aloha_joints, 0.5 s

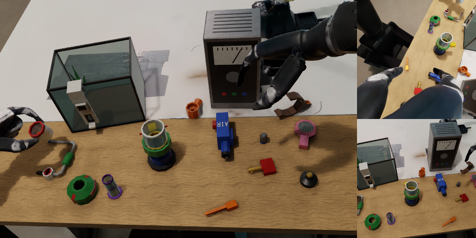R joints -81 -62 68 0 34 10 40, 430 -157 257, -36 60 -72, 87 49 -2, 52, tips -18 68 182, -20 140 190, -26 87 129, -44 91 126, -64 96 121. L joints -11 31 20 -6 11 4 -46, 420 295 123, 16 -88 -45, 97 7 22, 35, tips 10 93 158, 9 157 163, 19 114 109, 37 109 105, 54 114 103. Camera 12 -189 710, 60 23 -76, 19 -97 -14
[-0.192, 0.544, 0.355, -0.108, 0.192, 0.064, -0.806, 0.44, 0.010, 0.093, 0.158, 0.009, 0.157, 0.163, 0.019, 0.114, 0.109, 0.037, 0.109, 0.105, 0.054, 0.114, 0.103, -1.408, -1.088, 1.191, 0.003, 0.599, 0.175, 0.699, 0.62, -0.018, 0.068, 0.182, -0.020, 0.140, 0.190, -0.026, 0.087, 0.129, -0.044, 0.091, 0.126, -0.064, 0.096, 0.121]

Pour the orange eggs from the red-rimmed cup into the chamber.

[-0.161, 0.554, 0.386, -0.169, 0.030, -0.142, -0.859, 0.00, 0.010, 0.093, 0.158, 0.009, 0.157, 0.163, 0.019, 0.114, 0.109, 0.036, 0.109, 0.105, 0.054, 0.114, 0.103, -1.408, -1.088, 1.191, 0.003, 0.599, 0.175, 0.699, 0.67, -0.018, 0.068, 0.182, -0.020, 0.140, 0.190, -0.026, 0.087, 0.129, -0.044, 0.091, 0.126, -0.064, 0.096, 0.121]
